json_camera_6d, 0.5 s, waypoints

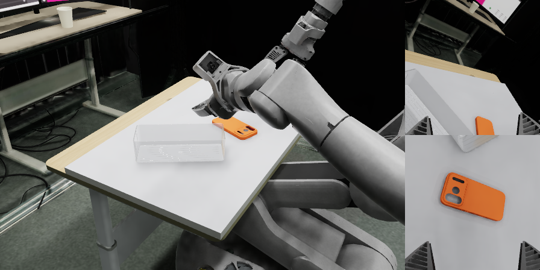R 220 -168 1255, -51 75 42, -72 -64 28, 98. L 20 -98 934, -25 -8 96, 64 -76 10, 97. Camera 630, 0 -86 -50
{"right": {"position": [0.220, -0.168, 1.255], "rotation": [-0.473, 0.160, -0.867, -0.720, -0.637, 0.275], "gripper": 0.098}, "left": {"position": [0.020, -0.098, 0.934], "rotation": [-0.724, -0.646, -0.243, 0.643, -0.759, 0.100], "gripper": 0.097}}

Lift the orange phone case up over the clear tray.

{"right": {"position": [0.162, -0.159, 1.262], "rotation": [-0.108, 0.384, -0.917, -0.921, -0.385, -0.054], "gripper": 0.099}, "left": {"position": [0.015, -0.139, 0.969], "rotation": [-0.366, -0.926, 0.094, 0.931, -0.364, 0.038], "gripper": 0.098}}
